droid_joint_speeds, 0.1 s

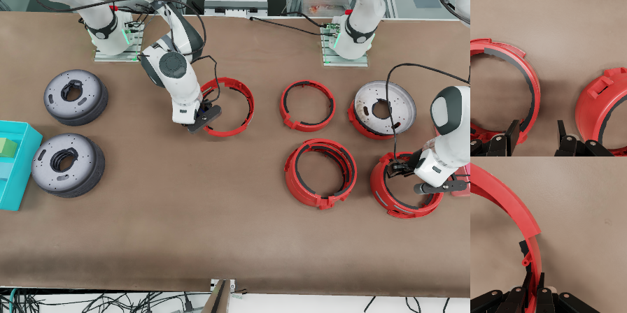R joints 37 20 7 -118 3 140 2, 424 -107 121, -5 7 -100, 63 -77 -9, 10. L joints 12 21 -10 -105 1 125 -6, 635 542 195, -1 -4 -100, 10 -99 4, 48. Camera 881 24 1056, -33 0 -95, -1 100 0

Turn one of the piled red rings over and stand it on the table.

[0.02, -0.02, -0.03, -0.02, 0.03, 0.03, -0.02, 1.00, -0.01, 0.00, 0.00, 0.00, -0.01, 0.00, 0.00, 0.45]
